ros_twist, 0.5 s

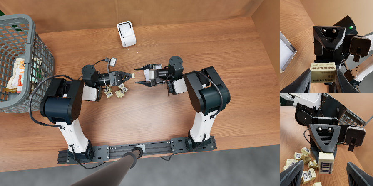R 329 -16 153, 3 100 0, 86 -3 51, 57. L 333 18 148, 3 -100 1, -48 -1 88, 31. Camera 20 -10 824, 32 -2 -95, -9 -100 -1

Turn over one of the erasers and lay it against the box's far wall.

right_twist: {linear: {x: 0.000, y: 0.000, z: -0.001}, angular: {x: 0.00, y: -0.01, z: 0.01}}
right_gripper: {position: 0.058}
left_twist: {linear: {x: 0.000, y: 0.003, z: 0.000}, angular: {x: 0.00, y: 0.00, z: 0.00}}
left_gripper: {position: 0.025}
